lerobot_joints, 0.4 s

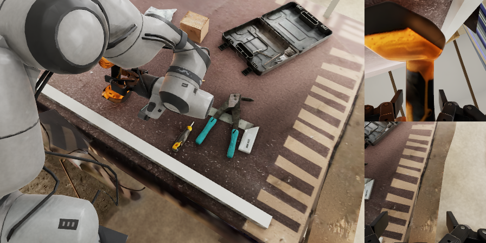R joints -14 -51 -23 -152 -4 129 -30, 345 -470 395, 49 -2 -87, -4 -100 1, 88. L joints 18 36 -38 -127 90 78 39, 509 347 139, 16 97 -18, -93 22 30, 59. Camera -2 0 854, 50 9 -86, 30 -95 7
{"right_j1.pos": -14.0, "right_j2.pos": -51.1, "right_j3.pos": -22.6, "right_j4.pos": -152.3, "right_j5.pos": -4.1, "right_j6.pos": 129.1, "right_j7.pos": -29.9, "right_grip.pos": 100, "left_j1.pos": 17.8, "left_j2.pos": 36.1, "left_j3.pos": -38.5, "left_j4.pos": -126.9, "left_j5.pos": 89.5, "left_j6.pos": 77.9, "left_j7.pos": 39.1, "left_grip.pos": 66}

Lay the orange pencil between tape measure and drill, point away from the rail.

{"right_j1.pos": -14.0, "right_j2.pos": -51.1, "right_j3.pos": -22.6, "right_j4.pos": -152.3, "right_j5.pos": -4.1, "right_j6.pos": 129.1, "right_j7.pos": -29.9, "right_grip.pos": 100, "left_j1.pos": 18.1, "left_j2.pos": 35.7, "left_j3.pos": -38.7, "left_j4.pos": -127.0, "left_j5.pos": 89.2, "left_j6.pos": 78.1, "left_j7.pos": 39.0, "left_grip.pos": 66}
